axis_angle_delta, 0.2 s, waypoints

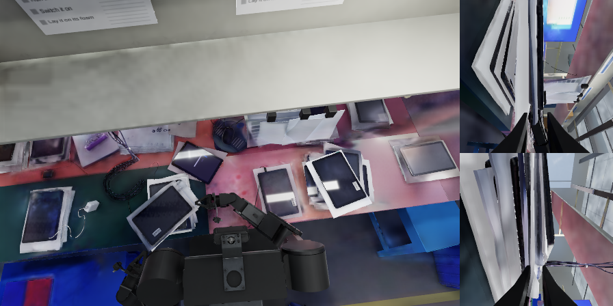R 282 153 80, -2 100 2, -1 -2 100, 12. L 75 397 90, 90 -43 -2, 2 -1 100, 19. Camera 65 -3 1262, 37 -2 -93, -8 -100 -1

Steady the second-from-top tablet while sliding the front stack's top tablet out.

right position: 0.0 0.0 0.0; gripper: 0.0
left position: 1.8 -1.4 0.2; rotation: -0.31 -0.77 -0.56 1.3; gripper: 1.8
